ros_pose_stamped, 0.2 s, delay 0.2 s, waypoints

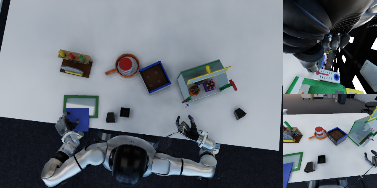R 219 -207 62, 95 29 7, 29 -96 3, 39, tips -14 -71 135, -14 -123 132, 0 -81 80, 14 -82 76, 29 -85 72. L 116 305 20, 49 -24 -84, 43 90 -1, 44, tips -9 64 136, -12 121 133, -1 80 80, 14 84 74, 31 84 74. Camera 85 -33 1461, 14 3 -99, 20 -98 0
right_pose: {position: {x: 0.2190, y: -0.2075, z: 0.0620}, orientation: {x: -0.672, y: -0.112, z: -0.725, w: 0.098}}
right_gripper: {position: 0.0386}
right_thumb: {thumb_x: -0.0137, thumb_y: -0.0708, thumb_z: 0.1353}
right_index: {index_x: -0.0138, index_y: -0.1229, index_z: 0.1324}
right_middle: {middle_x: -0.0001, middle_y: -0.0809, middle_z: 0.0802}
right_ring: {ring_x: 0.0142, ring_y: -0.0821, ring_z: 0.0758}
right_little: {little_x: 0.0290, little_y: -0.0847, little_z: 0.0724}
left_pose: {position: {x: 0.1156, y: 0.3054, z: 0.0195}, orientation: {x: 0.212, y: 0.935, z: -0.066, w: 0.275}}
left_gripper: {position: 0.0443}
left_thumb: {thumb_x: -0.0094, thumb_y: 0.0640, thumb_z: 0.1361}
left_index: {index_x: -0.0117, index_y: 0.1214, index_z: 0.1332}
left_middle: {middle_x: -0.0005, middle_y: 0.0804, middle_z: 0.0795}
left_ring: {ring_x: 0.0143, ring_y: 0.0836, ring_z: 0.0740}
left_little: {little_x: 0.0307, little_y: 0.0842, little_z: 0.0744}

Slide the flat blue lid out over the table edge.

right_pose: {position: {x: 0.2193, y: -0.2069, z: 0.0624}, orientation: {x: -0.672, y: -0.112, z: -0.726, w: 0.099}}
right_gripper: {position: 0.0404}
right_thumb: {thumb_x: -0.0134, thumb_y: -0.0716, thumb_z: 0.1351}
right_index: {index_x: -0.0136, index_y: -0.1223, index_z: 0.1324}
left_pose: {position: {x: 0.1089, y: 0.3054, z: 0.0155}, orientation: {x: 0.197, y: 0.944, z: -0.082, w: 0.251}}
left_gripper: {position: 0.0494}
left_thumb: {thumb_x: -0.0094, thumb_y: 0.0643, thumb_z: 0.1361}
left_index: {index_x: -0.0117, index_y: 0.1211, index_z: 0.1332}
left_ring: {ring_x: 0.0143, ring_y: 0.0836, ring_z: 0.0741}
